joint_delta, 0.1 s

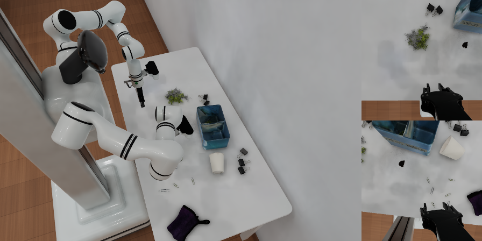R joints 49 77 -144 -104 71 77 64, 234 -194 104, -7 2 -100, 16 -99 -3, 61. L joints -51 -83 148 110 -61 -79 -83, 221 163 96, 0 0 -100, 0 -100 0, 35. Camera 129 -678 1088, 20 54 -82, 94 -34 0

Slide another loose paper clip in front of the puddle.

R532547490601508472377501 L500500500500500500500499
